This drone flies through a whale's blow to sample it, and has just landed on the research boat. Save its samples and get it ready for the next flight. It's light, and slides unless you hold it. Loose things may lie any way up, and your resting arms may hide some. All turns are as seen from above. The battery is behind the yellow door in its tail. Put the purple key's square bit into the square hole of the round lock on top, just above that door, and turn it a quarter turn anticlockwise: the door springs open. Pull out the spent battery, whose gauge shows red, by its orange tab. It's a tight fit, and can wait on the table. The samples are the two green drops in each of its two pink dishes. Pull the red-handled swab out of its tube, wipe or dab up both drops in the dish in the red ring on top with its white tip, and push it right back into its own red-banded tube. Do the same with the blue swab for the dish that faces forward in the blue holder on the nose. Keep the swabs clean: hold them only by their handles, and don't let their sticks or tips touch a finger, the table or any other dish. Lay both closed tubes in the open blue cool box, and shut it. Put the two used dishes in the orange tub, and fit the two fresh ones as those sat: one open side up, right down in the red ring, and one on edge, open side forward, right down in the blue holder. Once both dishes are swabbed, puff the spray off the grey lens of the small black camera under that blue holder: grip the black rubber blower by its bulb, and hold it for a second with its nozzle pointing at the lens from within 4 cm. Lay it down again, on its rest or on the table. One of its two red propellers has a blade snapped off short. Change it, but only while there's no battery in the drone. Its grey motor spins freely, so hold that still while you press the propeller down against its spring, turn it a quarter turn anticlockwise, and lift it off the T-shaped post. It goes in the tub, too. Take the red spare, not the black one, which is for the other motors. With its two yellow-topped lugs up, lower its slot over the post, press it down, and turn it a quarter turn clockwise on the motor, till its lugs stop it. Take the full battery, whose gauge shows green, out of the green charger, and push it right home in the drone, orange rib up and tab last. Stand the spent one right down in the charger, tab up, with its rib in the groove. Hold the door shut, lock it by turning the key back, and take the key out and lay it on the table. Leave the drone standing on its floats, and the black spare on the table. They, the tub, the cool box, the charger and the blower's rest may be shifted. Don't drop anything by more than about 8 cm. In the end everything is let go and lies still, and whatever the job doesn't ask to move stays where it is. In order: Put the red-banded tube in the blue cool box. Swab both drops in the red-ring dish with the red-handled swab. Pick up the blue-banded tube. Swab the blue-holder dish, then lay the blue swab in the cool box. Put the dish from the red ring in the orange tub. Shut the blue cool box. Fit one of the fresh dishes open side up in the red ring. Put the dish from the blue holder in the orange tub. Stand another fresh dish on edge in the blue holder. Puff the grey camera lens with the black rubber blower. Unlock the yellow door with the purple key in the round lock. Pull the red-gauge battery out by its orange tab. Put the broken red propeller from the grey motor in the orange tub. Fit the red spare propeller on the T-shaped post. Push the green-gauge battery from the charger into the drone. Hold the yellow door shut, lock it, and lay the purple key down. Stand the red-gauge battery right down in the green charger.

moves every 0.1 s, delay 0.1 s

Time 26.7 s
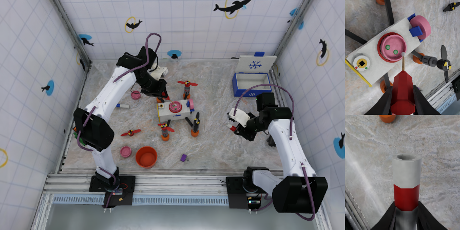C560 R571701342465591520551501586020 L493680376548588507582459460019

L498502501
L499502500
hold
hold
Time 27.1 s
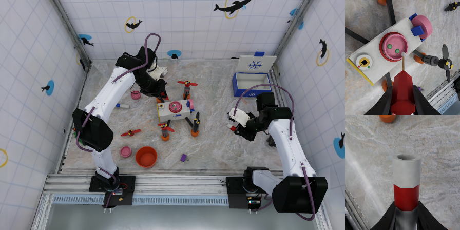C560 R571701342465591520551501586020 L492680376547588507582459459019

hold
L501508500
L502514501
L503518502
L504516504
L505508505503500499490
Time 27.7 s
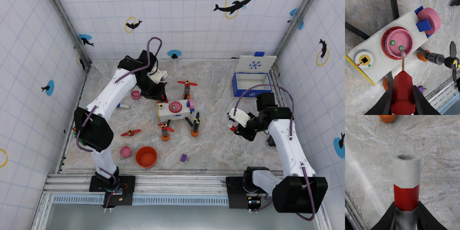C560 R571701342465591520551501586020 L492687375546589503583459461019

L505500505504500498490
L504497504504500498490
L504502502
L503504502
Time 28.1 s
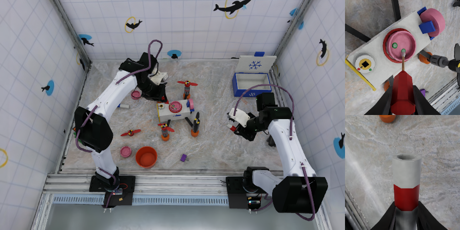C560 R571701342465591520551501586020 L492688376546588505582459460019

L503506502
L503505501
L503503501
L503502501
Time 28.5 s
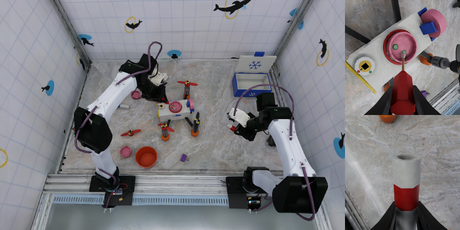C560 R571701342465591520551501586020 L492689376547588506582459460019

L502502501
L502497501
L503491501
L500491505
L497491509
L494497511
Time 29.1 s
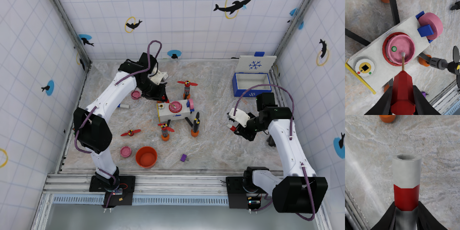C560 R571701342465591520551501586020 L493686377548587508581459459019

L491502514
L494506510496500502490
L498507505496501502490
L501508501496501501490
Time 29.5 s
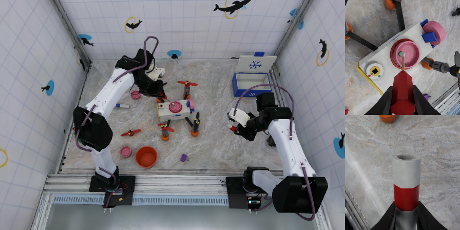C560 R571701342465591520551501586020 L490686380547588509582460459019

L502510501497501501490
L502512501497501500490
L502515501497501500490
L502515502497501500490
L503510503
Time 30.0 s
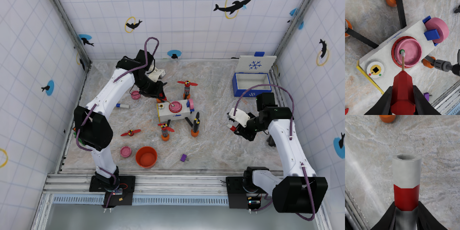C560 R571701342465591520551501586020 L490687380547588508582460460020

L503507504
L503507504
L503501504
L503496504
L504489500
L505482495
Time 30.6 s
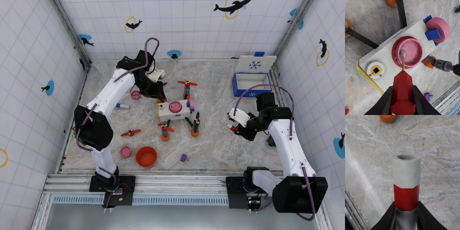C560 R571701342465591520551501586020 L490687380547588508582460459020

L506479489
L507477484496500501490
L506484485496500501490
L505491487496500501490
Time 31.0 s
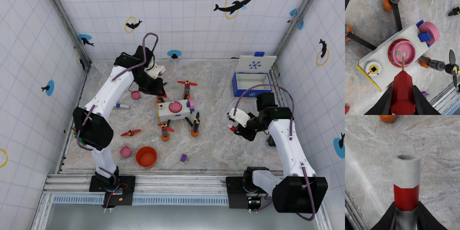C560 R571701342465591520551501586020 L491681380548587510581460458020

L502498490495499501490
L502497493496498501490
L502497494497498500490
L503497495497498500490
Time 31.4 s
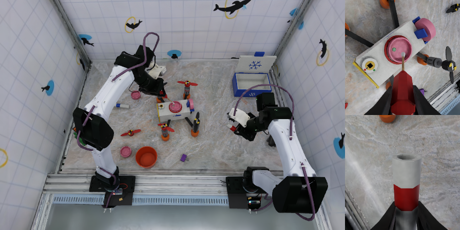C560 R571701342465591520551501586020 L491680378547588508582460458020

L503497496
L503496497
L502499499
L500501500
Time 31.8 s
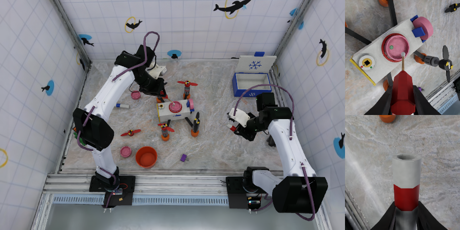C560 R571701342465591520551501586020 L492679377547588507582459460020

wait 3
L500506503
L499511505
L498516508
L497521510
L498523512
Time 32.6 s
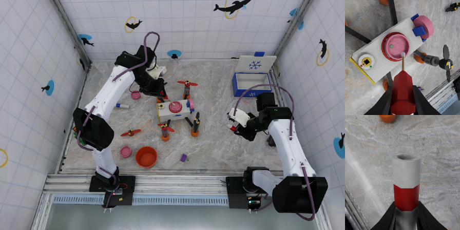C560 R571701342465591520551501586020 L491680377547588506582459461020

L497524514
L497519513
L498514511
L499511509502502499490
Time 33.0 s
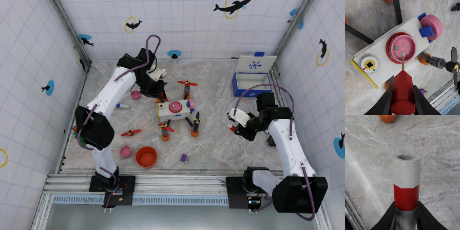C560 R571701342465591520551501586020 L491684378546589506583459462020

L499512508
L499514506
L498516506
L498516506
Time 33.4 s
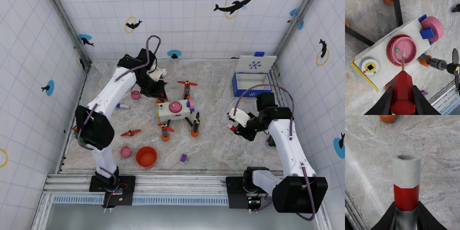C560 R571701342465591520551501586020 L491686379546588506583459462020

L498515506
L498512506
L498509506
L498507506
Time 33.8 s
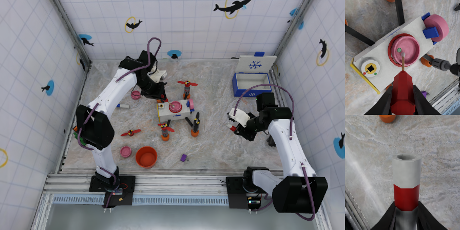C560 R571701342465591520551501586020 L491688379546589505583459462020

L498507505
L500507505
L501506505
L500505505
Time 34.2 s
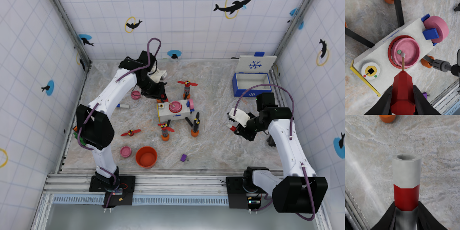C560 R571701342465591520551501586020 L492688379547588506582459460020

L498505505
L496505505
L495505504
L494506502
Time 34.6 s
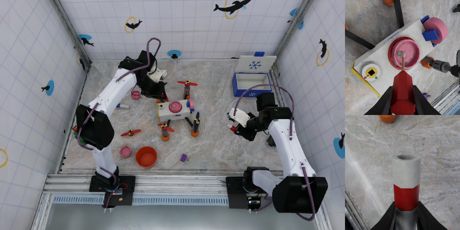C560 R571701342465591520551501586020 L491688380548588506582458460020

L494506500
L496506498
L498505497
L498500497
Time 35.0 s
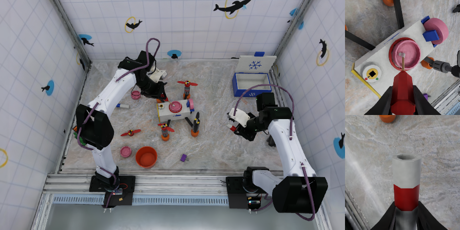C560 R571701342465591520551501586020 L491689380549587506581458459020

L498496498
L499488496
L500480495
L502473490
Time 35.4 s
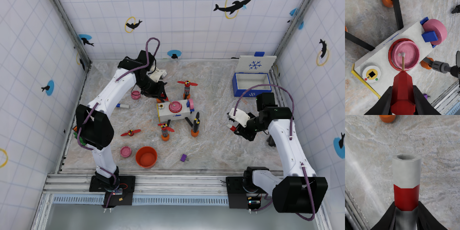C560 R571701342465591520551501586020 L491687380549587507581458459020

L503471484
L503481484498499503490
L501489486497499503490
L499494490497498502490
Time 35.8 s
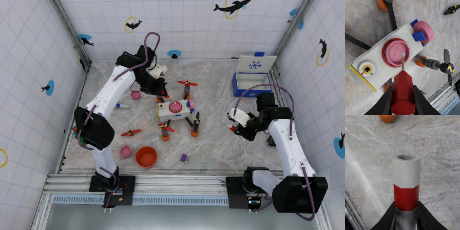C560 R571701342465591520551501586020 L493681378548587507581459458020

L498494493
L499493495
L499493495
L500493496
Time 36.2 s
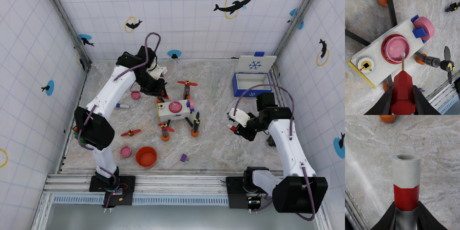C560 R571701342465591520551501586020 L492681378547588506582459460020

L500494497
L501494497
L500495498
L500496499
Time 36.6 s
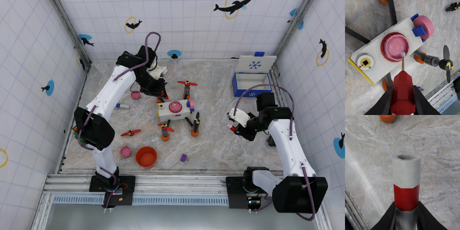C560 R571701342465591520551501586020 L492680377547588506582459461020

L500496500
L500496500
L500497500
L500497500
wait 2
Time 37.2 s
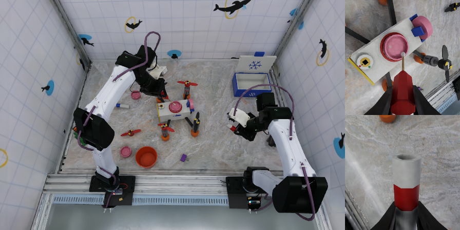C560 R571701342465591520551501586020 L492679377547588506582459460020

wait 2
L499506502
L498510505
L497515508
L496520510
L496523512
L495524515
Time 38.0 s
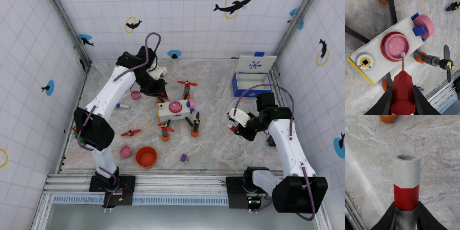C560 R571701342465591520551501586020 L492682377546588505583459461020

L496519514
L497516512
L499517509
L499519508
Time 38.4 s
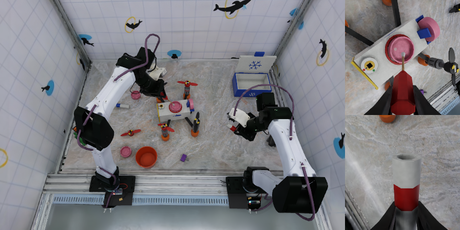C560 R571701342465591520551501586020 L491683378547588507583459461020

L498521507
L498520507
L498520507
L498519507
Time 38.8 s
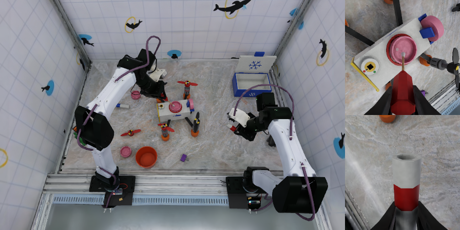C560 R571701342465591520551501586020 L491686378546588506583459461020

L498516507
L498512507
L498510507
L498510506
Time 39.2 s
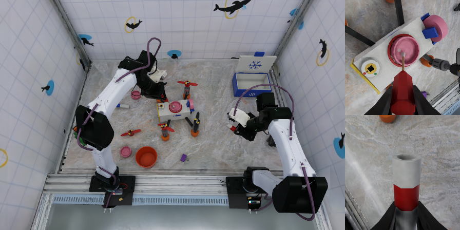C560 R571701342465591520551501586020 L491688379546588506583459461020

L500509505
L503507503
L501506503
L499506504
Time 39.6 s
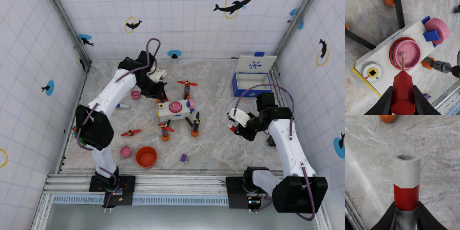C560 R571701342465591520551501586020 L491688380548588507582459460020

L498506503
L497506502
L496507501
L495507499
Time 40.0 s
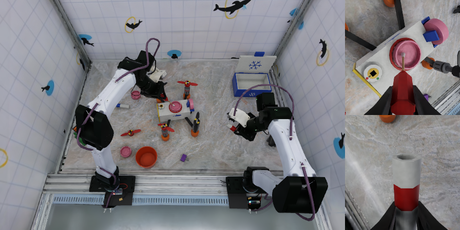C560 R571701342465591520551501586020 L491688380548587507581459459020

L498507497
L500506496
L499501496
L500496497
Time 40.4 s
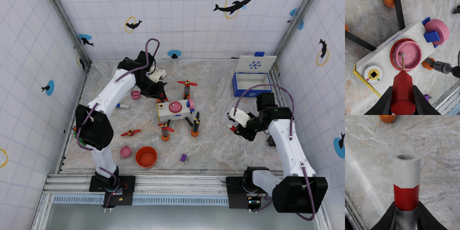C560 R571701342465591520551501586020 L491689381549587507581458459020

L500489495
L501481494
L503475488498500502490
L505472482497499503490
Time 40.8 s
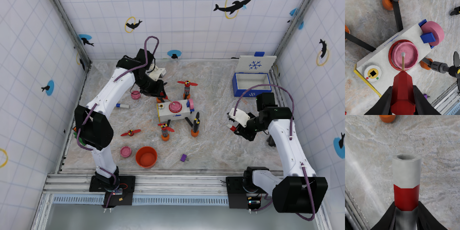C560 R571701342465591520551501586020 L491685381549587509581458459020

L504482482496499503490
L503491484496499503490
L499497489496498503490
L499497492497498502490
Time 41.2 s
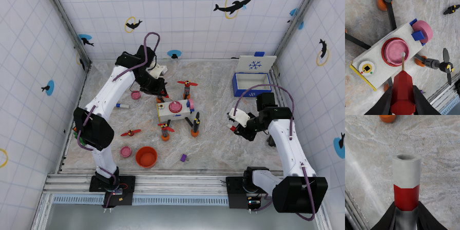C560 R571701342465591520551501586020 L492680378548587508581459458020

L500496493497498502490
L500496493497498501490
L501495494
L501497496
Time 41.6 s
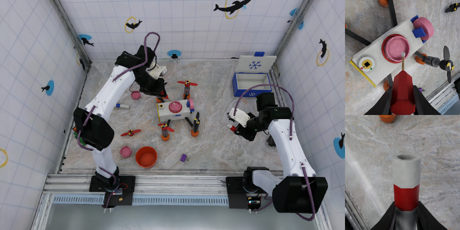C560 R571701342465591520551501586020 L492680377547588507582459459020

L501497498
L500498500
hold
hold
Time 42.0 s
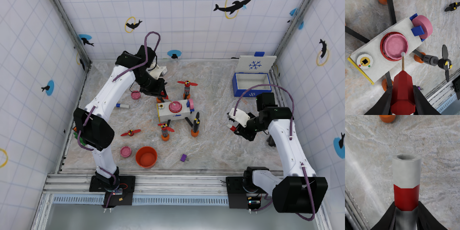C560 R571701342465591520551501586020 L492679376547588506582459461020

hold
L503491499499502498490
L506484498497502495490
L519484494492505490490
L531496489486507486490
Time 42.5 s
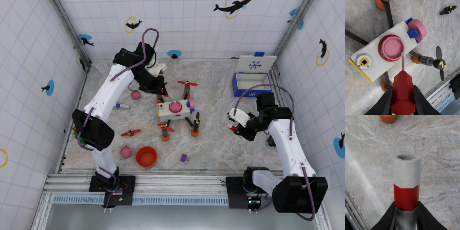C560 R571701342465591520551501586020 L493671376551586509580457458019

L542509486480509484490
L549514483477510483490
L553512484477510481490
L553511485478510481490
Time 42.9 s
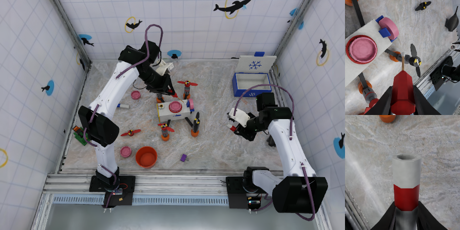C560 R571701342465591520551501586020 L503671373561579494571442459020

L539509490483507485490
L540512492483507485490
L543514494484507484490
L539515497486507486490
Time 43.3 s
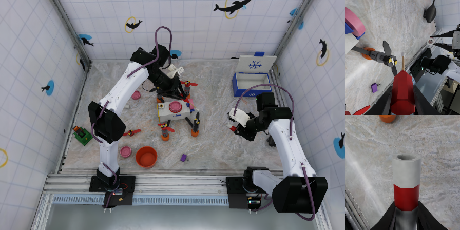C560 R571701342465591520551501586020 L516673368570567476558427465020

L542518496485508486490
L540517497485507486490
L538515497486507486490
L534515496487506487490
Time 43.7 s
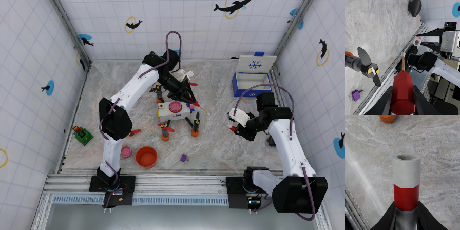C560 R571701342465591520551501586020 L526677365574557464549418471020

L529513497489505488490
L525512497491504490490
L521515497491504492490
L516518499491503494490
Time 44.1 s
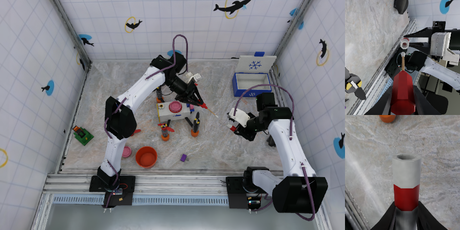C560 R571701342465591520551501586020 L532676363577549459540413472020

L514521499492502496490
L513522499492502497490
L513522498493502498490
L514520497494502498490
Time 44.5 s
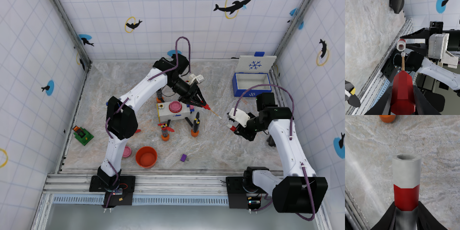C560 R571701342465591520551501586020 L535677362578547458539412474020

L513522497494501498490
L510521499494501499490
L507517500494501498490
L505511502496501497490
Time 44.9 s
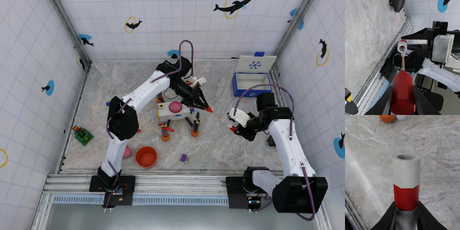C560 R571701342465591520551501586020 L537680361577546457539411475020

L505512502496501498490
L504512501496502498490
L504512500496502498490
L504512501496501498490
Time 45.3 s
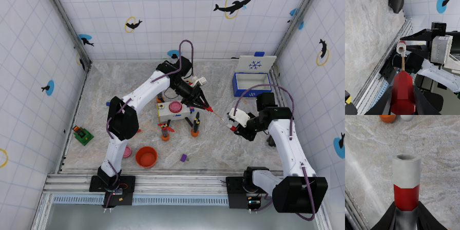C560 R571701342465591520551501586020 L537680361578546457539411475020

L503512501496501499490
L502509501
L501505501
hold
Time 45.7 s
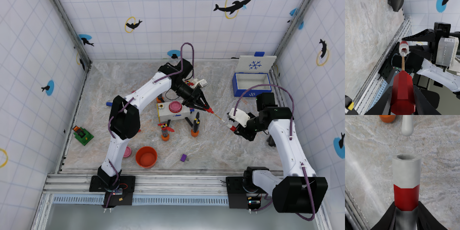C560 R571701342465591520551501586020 L538683362578543454538410479020

L499498500
L499498500
L499498500
L499498500
L499498500
L499498500
L499498500
L499498500
hold
L501499498
L504500497
L506500496
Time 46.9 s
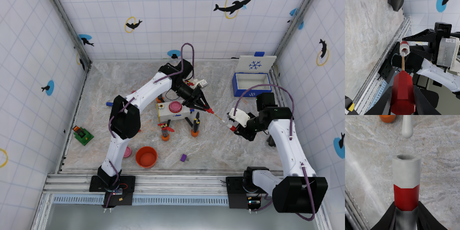C560 R571701342465591520551501586020 L539683362578543454537410479020

L507500494
L506499494
L504498496
L502495498
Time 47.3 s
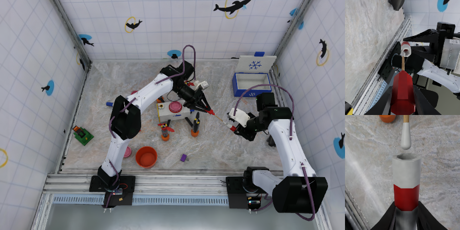C560 R571701342465591520551501586020 L540685361577543453537410479020

L502495498
L501495498
L501495498
L503496496
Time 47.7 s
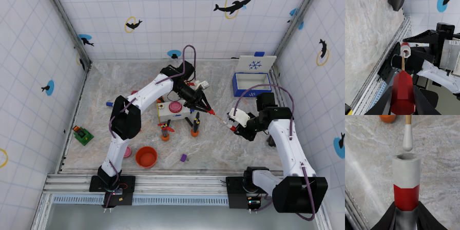C560 R571701342465591520551501586020 L540685361578542453537409480020

L505497495
L506498495
L506498495
L507500495
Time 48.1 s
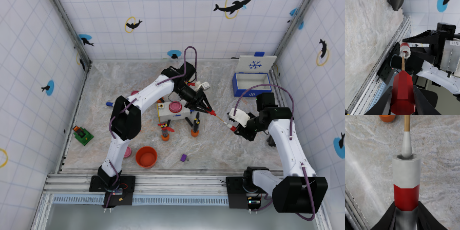C560 R571701342465591520551500586020 L542685360578542453537409480020

L508501495
L505500498
L502499500
L500498501
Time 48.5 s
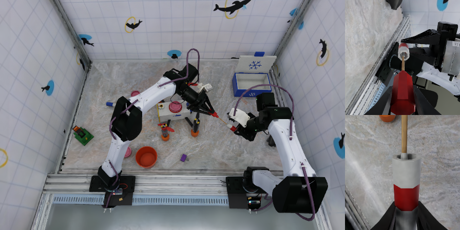C560 R571701342465591520551501586020 L544686358577542453537409480020

L499498501
L499498501
L499497501
L499497500
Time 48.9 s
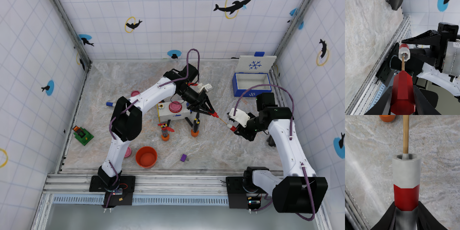C560 R571701342465591520551501586020 L544686358578542453537409479020

L499498500
L500498500
hold
hold
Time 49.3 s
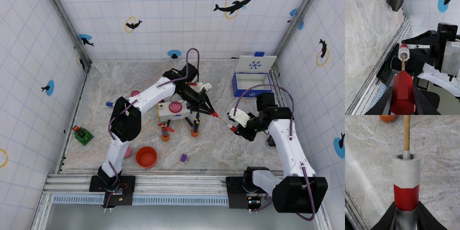C560 R571701342465591520551501586020 L544686358578543454537410478020

hold
L506502496501500500490
L512505493501499501490
L517507490502498501490
L519508489502498501490
L520509490502497501490
